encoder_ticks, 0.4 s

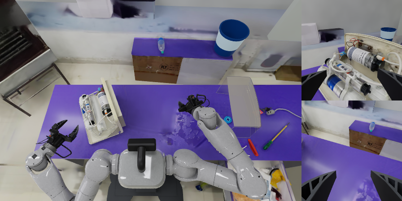R joints -43 29 64 -138 127 41 -12, 369 -242 356, 73 29 -62, 38 -93 1, 53. L joints 144 -65 -172 -119 -50 27 -68, 243 443 294, 89 -38 -26, -40 -92 -1, 90. Camera -120 -36 1304, 46 0 -89, 1 -100 1
1562,2375,2781,478,3495,2510,1914,53,3691,1309,95,697,1481,2353,1270,90

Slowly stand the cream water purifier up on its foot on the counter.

1440,2342,2910,472,3555,2485,1833,52,3704,1314,91,700,1468,2347,1274,90
